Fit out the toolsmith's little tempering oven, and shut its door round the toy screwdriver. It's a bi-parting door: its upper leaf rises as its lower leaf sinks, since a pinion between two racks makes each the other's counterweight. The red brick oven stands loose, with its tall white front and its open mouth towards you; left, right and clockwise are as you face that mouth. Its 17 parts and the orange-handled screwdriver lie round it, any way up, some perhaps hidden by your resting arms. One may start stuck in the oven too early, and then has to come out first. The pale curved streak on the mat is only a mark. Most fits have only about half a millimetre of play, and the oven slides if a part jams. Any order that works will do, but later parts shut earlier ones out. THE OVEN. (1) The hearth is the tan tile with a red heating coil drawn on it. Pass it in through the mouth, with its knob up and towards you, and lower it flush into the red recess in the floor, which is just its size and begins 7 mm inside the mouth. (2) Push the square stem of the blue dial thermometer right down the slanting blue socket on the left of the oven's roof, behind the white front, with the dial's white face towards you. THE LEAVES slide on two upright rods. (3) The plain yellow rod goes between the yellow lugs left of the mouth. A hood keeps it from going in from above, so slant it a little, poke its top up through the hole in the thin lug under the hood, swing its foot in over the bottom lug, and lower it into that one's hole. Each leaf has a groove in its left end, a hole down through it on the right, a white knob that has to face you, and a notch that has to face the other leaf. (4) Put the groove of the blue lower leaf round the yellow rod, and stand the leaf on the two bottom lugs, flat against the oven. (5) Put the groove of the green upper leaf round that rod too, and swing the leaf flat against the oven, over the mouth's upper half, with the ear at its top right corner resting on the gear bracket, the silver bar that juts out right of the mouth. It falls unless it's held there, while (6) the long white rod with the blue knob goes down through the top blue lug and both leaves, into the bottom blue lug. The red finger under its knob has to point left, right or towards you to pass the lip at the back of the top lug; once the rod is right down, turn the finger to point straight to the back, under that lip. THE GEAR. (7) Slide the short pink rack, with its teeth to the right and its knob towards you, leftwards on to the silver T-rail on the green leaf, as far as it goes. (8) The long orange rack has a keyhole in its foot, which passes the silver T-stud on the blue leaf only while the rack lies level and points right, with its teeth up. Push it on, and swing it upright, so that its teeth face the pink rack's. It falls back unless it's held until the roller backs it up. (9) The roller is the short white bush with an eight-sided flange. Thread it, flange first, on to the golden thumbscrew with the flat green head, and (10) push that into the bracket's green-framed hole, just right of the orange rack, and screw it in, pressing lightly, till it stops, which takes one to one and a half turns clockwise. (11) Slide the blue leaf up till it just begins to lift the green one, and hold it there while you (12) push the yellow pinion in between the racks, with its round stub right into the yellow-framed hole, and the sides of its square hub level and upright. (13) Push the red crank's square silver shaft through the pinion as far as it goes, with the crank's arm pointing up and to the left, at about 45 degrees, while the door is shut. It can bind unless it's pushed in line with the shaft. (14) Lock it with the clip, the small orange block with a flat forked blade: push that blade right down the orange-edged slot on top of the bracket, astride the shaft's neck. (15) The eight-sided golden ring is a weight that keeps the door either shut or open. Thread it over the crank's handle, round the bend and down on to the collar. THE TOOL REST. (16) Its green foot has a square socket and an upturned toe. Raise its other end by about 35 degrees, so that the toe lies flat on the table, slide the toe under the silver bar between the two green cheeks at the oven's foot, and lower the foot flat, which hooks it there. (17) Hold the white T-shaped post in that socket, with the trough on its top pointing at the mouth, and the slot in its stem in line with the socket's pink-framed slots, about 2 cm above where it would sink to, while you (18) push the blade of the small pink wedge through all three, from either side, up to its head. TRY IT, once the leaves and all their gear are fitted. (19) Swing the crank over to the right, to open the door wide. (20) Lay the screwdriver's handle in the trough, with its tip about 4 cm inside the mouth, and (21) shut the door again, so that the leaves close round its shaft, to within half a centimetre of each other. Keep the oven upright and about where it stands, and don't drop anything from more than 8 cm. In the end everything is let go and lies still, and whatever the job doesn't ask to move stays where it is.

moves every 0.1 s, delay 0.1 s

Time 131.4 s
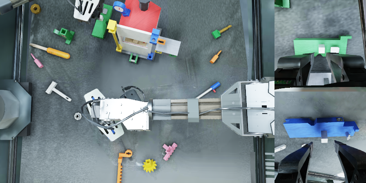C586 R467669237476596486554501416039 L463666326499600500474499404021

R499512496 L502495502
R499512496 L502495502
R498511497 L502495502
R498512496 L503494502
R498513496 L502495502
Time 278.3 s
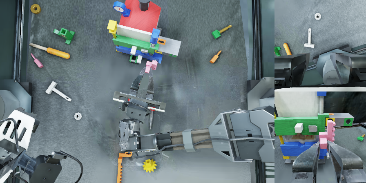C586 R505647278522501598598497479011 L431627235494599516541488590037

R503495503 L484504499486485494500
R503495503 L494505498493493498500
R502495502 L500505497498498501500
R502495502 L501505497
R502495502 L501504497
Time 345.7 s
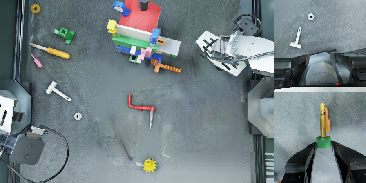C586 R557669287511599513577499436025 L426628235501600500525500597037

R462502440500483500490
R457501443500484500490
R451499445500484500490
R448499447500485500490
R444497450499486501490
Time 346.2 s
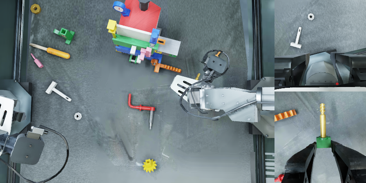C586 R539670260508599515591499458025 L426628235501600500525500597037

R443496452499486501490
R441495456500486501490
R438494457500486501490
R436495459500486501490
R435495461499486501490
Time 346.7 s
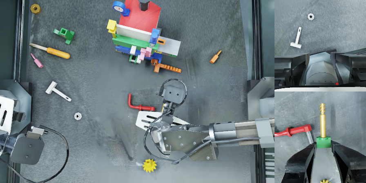C586 R515669238505599516598498479025 L426628235501600500525500597037

R436498464499486501490
R437501467499487502490
R453508478499489502490
R468513486499491502490
R482512495500494502490
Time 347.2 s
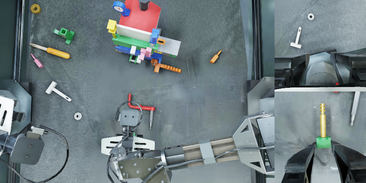C586 R492674223503599516600497498025 L426628235501600500525500597037

R489508500500497503490
R493506501500499503490
R494506502
R497502502
R498500502
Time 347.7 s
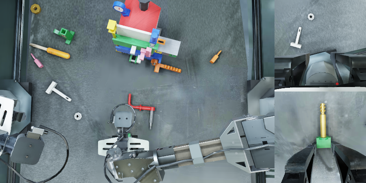C586 R489680221501599516600498502026 L426628235501600500525500597037

R499499502
R499499502
R499500502
R499499502
R499499503
R499500502
R499499503
R499499502499500501514
R499499502499500501513
R500500503500500500511
R500498504
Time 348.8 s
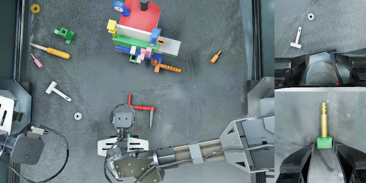C586 R488680221500599516600500502036 L426628235501600500525500597037

R501498503
R500497503
R501498503
R500488502
R500477500
R496466500498503502500
R492456498496506505500
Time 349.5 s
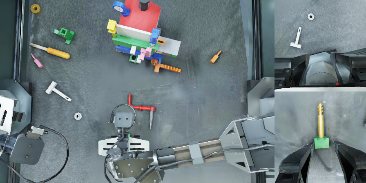C586 R490679221503599516600496501037 L426628235501600500525500597037

R479455505492517510500
R468458513488528513500
R456470526485536516500
R450479535483540517500
R447483537482542517505
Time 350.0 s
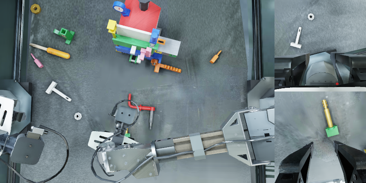C586 R481670223495600502595505468037 L426628235501600500525500597037

R449487537482542516505
R450484535482541517500
R450482534482541517500
R453487528484537516500
R456495523486533514500
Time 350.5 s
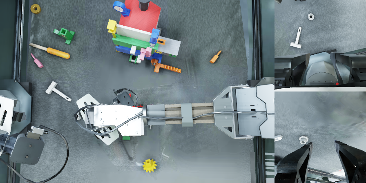C586 R460668235470594486555505417041 L426628235501600500525500597037

R465505514491522511500
R472510508495513508500
R482502506497506505500
R489492505499503504500
R493486505499502504500
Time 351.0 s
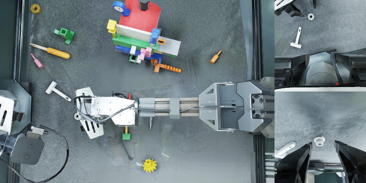C586 R450675238459590485532499405041 L426628235501600500525500597037

R494485506500502504500
R495486506500501503500
R495485506
R496486506
R495485506500501503500
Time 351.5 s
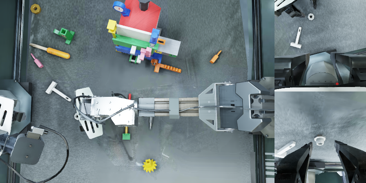C586 R449675238458590485531499405041 L426628235501600500525500597037

R495487505500501503500
R495486506500501503500
R495486505500501503500
R495486506500501503500
R495486506500501503500
R495486506500501503500
R495486506500501503500
R495486506500501503500
R495486506500501503500
R495487505
R496487504
R496488504
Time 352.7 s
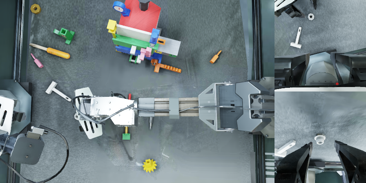C586 R449675238458589485531499405041 L426628235501600500525500597037

R497489504
R497489504
R497490504
R497490504
R498490504
R496490504
R495493503
R494493503
R494497503
R494499502
R495499502
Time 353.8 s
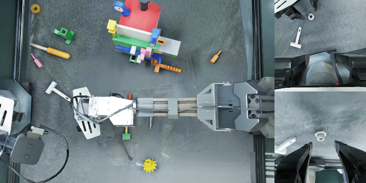C586 R447674238456589485531499405041 L426628235501600500525500597037

R495499501
R494498501
R494499502
R495498501
R495498501
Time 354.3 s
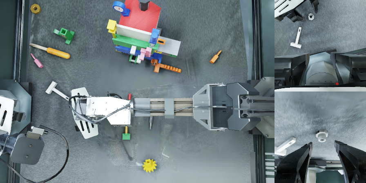C586 R445675238457589485531499405041 L426628235501600500525500597037

R495498501
R496496501
R497495501
R498496501
R498496500
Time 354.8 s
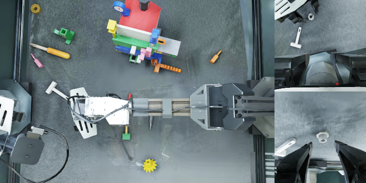C586 R444676238457589485530499405041 L426628235501600500525500597037

R499495500
R499495500
R498494501
R499495501
R498495501
R499495501
R499495501
R498494501
R499495500
R499494501
R499495501
R499495501
R498494501
R499495500
R499495501
R499495500
R499495500
R499495501
R499495501
R499496501
R499495500
R499496500500500501493
R499497500500500501493
R499499501500500501495
R499499501
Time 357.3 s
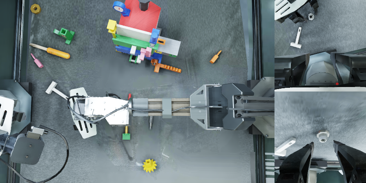C586 R444676238456589485530499405035 L426628235501600500525500597037

R500500500
R501501501
R501501501
R501502502
R501502501
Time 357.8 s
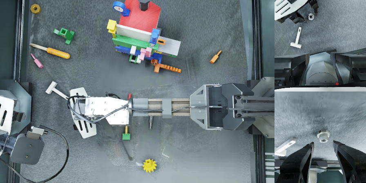C586 R443677238455588485530499405035 L426628235501600500525500597037

R501503500
R501503500
R501503500
R501504500
R501504500
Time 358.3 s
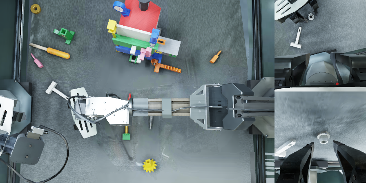C586 R443677238455588485530499405035 L426628235501600500525500597037

R501504501
R501503501
R501503500
R501504500
R501505501
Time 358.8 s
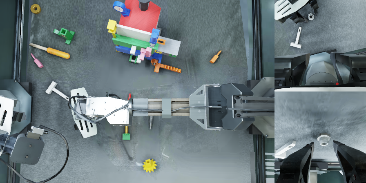C586 R443678238455588485530499405035 L426628235501600500525500597037

R501503500
R501504500
R501503501
R501504501
R501505500
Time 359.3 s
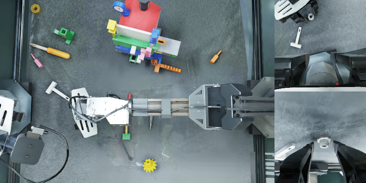C586 R443680238455588485530499404035 L426628235501600500525500597037

R501504501
R501502501
R501502501
R501501501
R502502500
R502502500
hold
R502501500
R502502501
R500500500
R500500500500500500500
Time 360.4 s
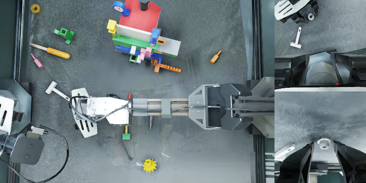C586 R443680238455588485530499405035 L426628235501600500525500597037

hold
hold
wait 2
R501500500500500500465
R500500500500500500465
R501500502500500500477
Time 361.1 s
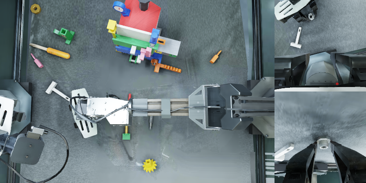C586 R443680238454588485530499405023 L426628235501600500525500597037

R501501501500500500478
R500499502501500500478
hold
hold
R500500502
hold
R501500502
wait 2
R500500502
R500500502
R501500502
hold
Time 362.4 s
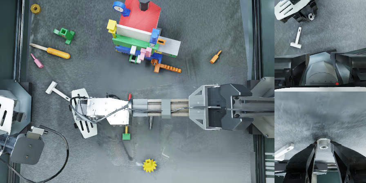C586 R443680238454588485530500405023 L426628234501600500525500597037

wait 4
R500489500
R500479500
R501467501503495504490
R500453501506490510490
R508440500511481518490 L508507497501492498500
R518437500515475522490 L516513494503484496500
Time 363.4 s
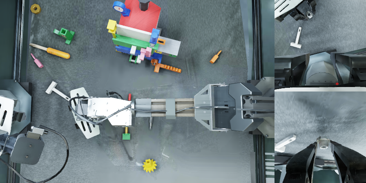C586 R446673238453587486539506408023 L426628234501600500524500597037

R527437500518471526490 L518518493505472494500
R532442500519470526490 L515519493506465493500
R535451501519471526490 L516519492507461491506
R537457503518472526490 L520519492508459491506
R536463505516474525490 L530521488509459491506
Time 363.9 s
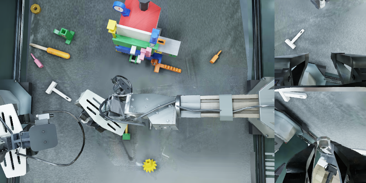C586 R459651237432571480568550446023 L434634231510599510471493596041

R523476506509486517490 L523515492507475494500
R524478506508485516490 L530513489506475493500
R529480503513478520490 L545516484506468491500
R535477504516474523490 L560521478507463490500
R535480505515474524490 L565523476507466491505
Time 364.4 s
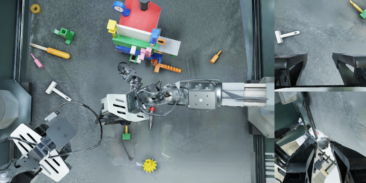C586 R473641237424555466561579490024 L448644226509596526425490566045

R536484504515473524490 L567523476507468491505
R536490503516472523490 L567524477506470491500
R537493502517471523490 L566525479506472492500
R537498502518470523490 L560529486506474493500
R538500502519469523490 L554531493505474493500
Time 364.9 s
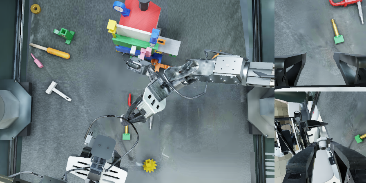C586 R490635238428539443522591535024 L476658216504592538403495522050

R539502502518470523490 L536528503504481494500
R541503500519470523490 L520525510502488495500
R540498500516474520490 L510511509501494496500
R539494501513478516490 L506500505500498497500
R524495502507487509490 L502494504
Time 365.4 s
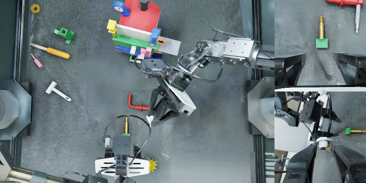C586 R508635239446537424469575558024 L488671217499591542400500499050

R510499502502495504490 L502493502
R501501501 L501493503
R499501501 L501492503
R498501501 L501492503
R498502502 L501493503
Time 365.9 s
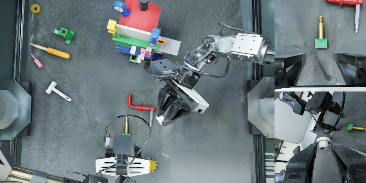C586 R512634239451537421460570559024 L488671217500591542400500500050

R498501501 L501492503
R498501502 L500493503
R498501502 L501494502
R498501502 L500495501
R498502502 L499496501
R498502502 L500495500
R498501502 L500495501
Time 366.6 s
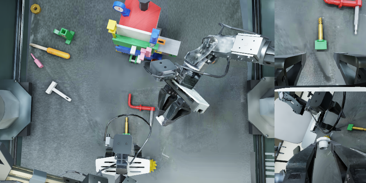C586 R512634239451537421459570559024 L488670218500590543400500500050

R498501502 L500495500
R499502502 L500496500
R498501502 L500495500
R498502501 L501495500
R498501501 L500496501
R498502501 L500496500
R498502501 L501495500
R498502501 L500495500
R499501501 L500495500
R498502501 L500495500
R499502501 L500495500
R499502501 L501495500
R499502501 L501498501
R499501501 L501501503
R498502501 L500503504
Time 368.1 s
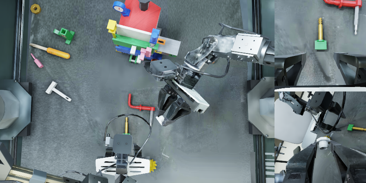C586 R512634239450537421460570558024 L488671218500590543400500500050

R498501501 L500504505
R499502501 L500505504
R499502501 L500504503
R499502501 L500504503
R499502501 L499505503
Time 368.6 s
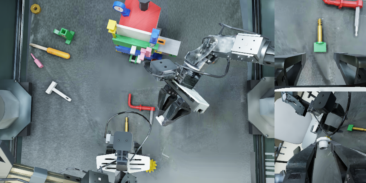C586 R512634239450537421459570558024 L489672219501591542400501500050

R499502501 L499505503
R499503501 L499506503
R499502501 L498507503
R499502501 L498507504
R499502501 L498507503
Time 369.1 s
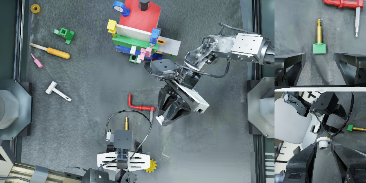C586 R512634239450537421459570558024 L489673220501591542400502500050

R499502501 L498507503
R499502501 L498508503
L498508504
L498508503
L499507504
